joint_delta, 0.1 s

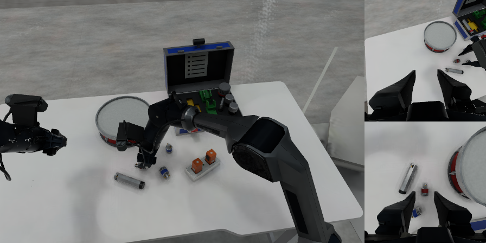R joints 44 127 -99 14 53 -49, 323 81 62, 2 34 -94, 100 -7 -1, 42. L joints 5 67 -47 -18 41 30, 300 294 205, 56 -12 -82, -21 -98 0, 50. Camera -107 13 723, 65 -8 -76, -10 -99 2

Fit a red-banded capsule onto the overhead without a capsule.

R502522495503483501501 L500500500500500500501
